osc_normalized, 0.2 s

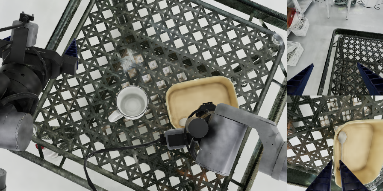R 297 -160 42, 15 4 -99, 95 27 16, 19. L 442 211 207, 81 -14 -57, -16 -99 2, 103. Camera 166 -16 1118, 18 2 -98, 9 -100 0

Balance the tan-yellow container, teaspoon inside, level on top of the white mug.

[0.007, -0.001, -0.029, 0.000, 0.000, 0.000, 0.66, 0.000, 0.000, 0.000, 0.000, 0.000, 0.000, -1.00]
